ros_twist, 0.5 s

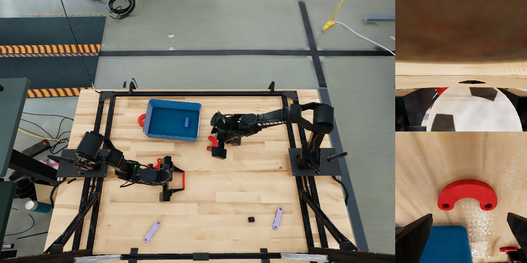R 101 -57 36, 7 48 -87, -99 14 -1, 80. L -71 77 14, 1 -89 -45, 100 1 0, 72. Camera -289 18 1036, 40 -1 -92, -1 -100 1

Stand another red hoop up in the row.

right_twist: {linear: {x: 0.002, y: 0.003, z: -0.015}, angular: {x: 0.02, y: 0.01, z: -0.01}}
right_gripper: {position: 0.080}
left_twist: {linear: {x: 0.000, y: 0.000, z: 0.000}, angular: {x: 0.00, y: 0.00, z: 0.00}}
left_gripper: {position: 0.031}
